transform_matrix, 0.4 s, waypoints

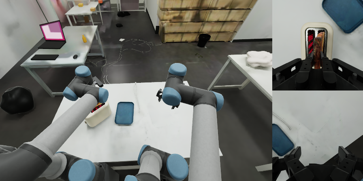R 327 -242 352, 2 -1 -100, -65 -76 -1, 85. L 458 264 280, 10 8 -99, -75 -65 -12, 13. Camera -85 -33 973, 66 -3 -75, -5 -100 -1
right matrix: 0.757 -0.653 0.022 0.327 -0.653 -0.757 -0.005 -0.242 0.020 -0.010 -1.000 0.352; gripper: 0.085
left matrix: 0.654 -0.750 0.097 0.458 -0.756 -0.650 0.076 0.264 0.006 -0.123 -0.992 0.280; gripper: 0.013

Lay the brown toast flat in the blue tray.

left matrix: 0.225 -0.974 0.007 0.470 -0.967 -0.222 0.123 0.140 -0.119 -0.034 -0.992 0.362
